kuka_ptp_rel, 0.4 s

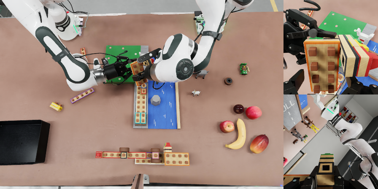R joints 2 30 29 -116 86 107 84, 399 -7 257, -38 93 -3, -64 -24 73, 32. L joints -55 29 22 -87 -45 104 132, 459 19 252, -37 -42 -83, -53 83 -19, 84. Camera 855 34 1047, -33 -1 -94, 0 100 -2

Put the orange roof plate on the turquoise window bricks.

R: GRIP(0.3)
L: PTP_REL {A1 -0.01, A2 0.04, A3 -0.06, A4 0.12, A5 0.22, A6 0.06, A7 -0.21}
L: GRIP(83.8)
